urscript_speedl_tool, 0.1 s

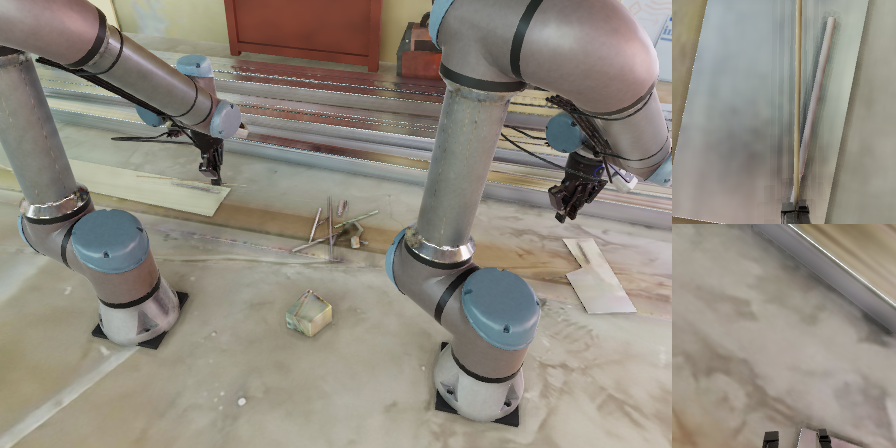R 519 722 867, 0 100 0, 94 0 33, 25. L -312 752 1049, 1 100 0, 11 0 99, 2. Camera 795, 0 65 76, 100 0 0

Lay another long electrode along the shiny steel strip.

speedl(in_tool([0.000, 0.000, 0.000, 0.00, 0.00, 0.00]), a=5) # right
rq_move(184) # right
speedl(in_tool([0.109, -0.093, 0.016, 0.00, 0.00, 0.25]), a=5) # left
rq_move(254) # left
